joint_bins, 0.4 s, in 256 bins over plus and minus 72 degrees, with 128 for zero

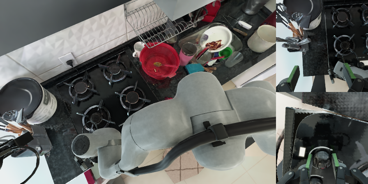R joints 65 46 2 -101 -1 146 -37, 248 189 11, -2 0 -100, 96 28 -2, 40. L joints -5 -61 -9 -161 -4 126 -6, 346 336 430, 44 -1 -90, -2 -100 0, 85. Camera 139 24 904, 30 -18 -93, -52 -86 0

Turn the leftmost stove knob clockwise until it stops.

143 129 113 129 148 127 196 0 128 128 128 128 128 128 128 253
